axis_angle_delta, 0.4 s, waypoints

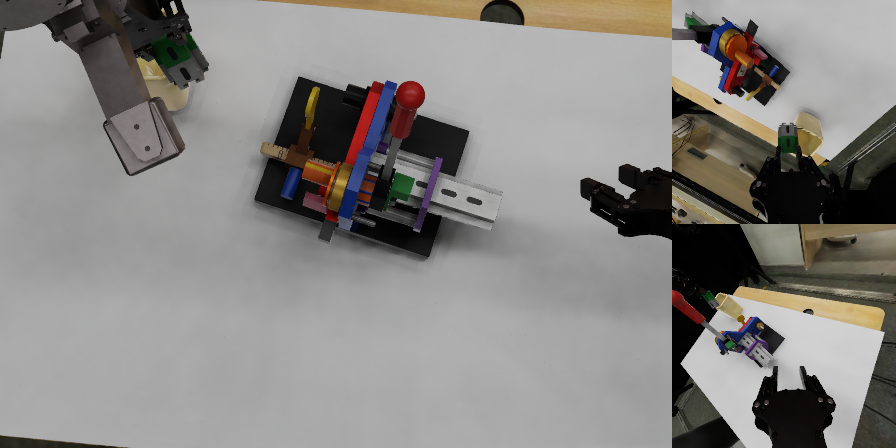R 401 -232 171, 45 55 -70, 46 -82 -35, 39. L 488 188 189, 15 -19 -97, -44 86 -24, 25. Camera 149 -7 1087, 20 2 -98, 10 -99 0

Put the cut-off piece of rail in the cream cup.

right position: 0.0 0.0 0.0; rotation: 0.77 -0.28 -0.58 0.1; gripper: 3.9
left position: 1.7 3.3 0.5; rotation: 0.52 -0.67 -0.53 25.6; gripper: 0.0
